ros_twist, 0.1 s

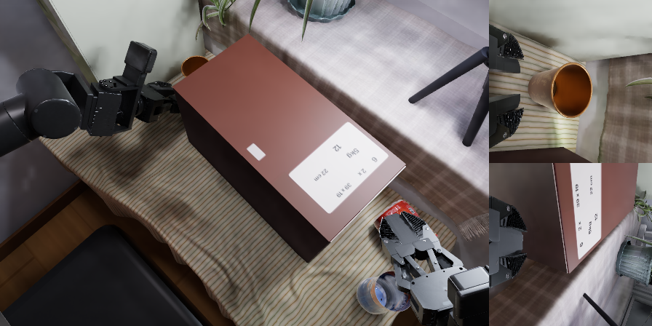R 477 -261 180, 53 73 -42, 84 -50 19, 0. L 453 282 43, 73 12 -68, 16 -99 0, 27. Camera 189 -185 768, 30 28 -91, 68 -73 0

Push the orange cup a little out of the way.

right_twist: {linear: {x: 0.040, y: 0.008, z: -0.003}, angular: {x: -0.01, y: -0.10, z: 0.15}}
right_gripper: {position: 0.000}
left_twist: {linear: {x: 0.010, y: 0.005, z: -0.005}, angular: {x: 0.00, y: 0.00, z: 0.00}}
left_gripper: {position: 0.027}
